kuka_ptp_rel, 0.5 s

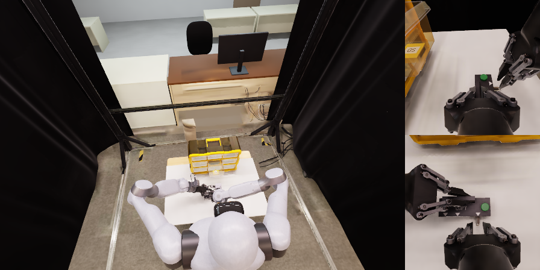R joints 9 63 -82 111 138 9 66, 349 -35 42, 26 -1 -97, -2 -100 0, 24. L joints -15 -53 97 -84 -57 -11 22, 408 -16 47, -2 -77 -64, -100 2 0, 13. Camera -80 74 1383, 63 -3 -78, -9 -100 -3

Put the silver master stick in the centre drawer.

R: PTP_REL {A1 -1.38, A2 0.73, A3 -0.45, A4 -2.38, A5 -0.64, A6 0.34, A7 -1.22}
R: GRIP(18.2)
L: GRIP(1.7)
